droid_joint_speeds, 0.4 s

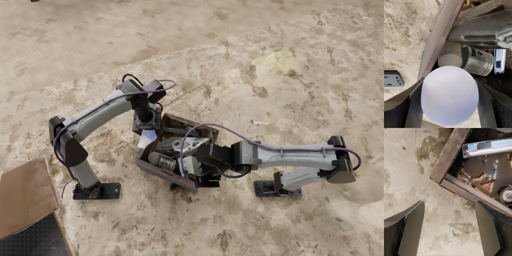R joints 83 80 65 -41 -8 -12, 25 -64 161, -7 58 -81, 99 13 1, 62. L joints -46 105 99 -82 0 -46, 206 151 166, 3 -2 -100, 0 -100 2, 57. Camera -157 -30 919, 46 0 -89, -1 -100 -1

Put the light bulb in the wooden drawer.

[0.20, -0.32, -0.22, -0.20, 0.11, 0.08, 0.29, -0.27, 0.15, 0.18, -0.03, -0.01, -0.61, 0.52]
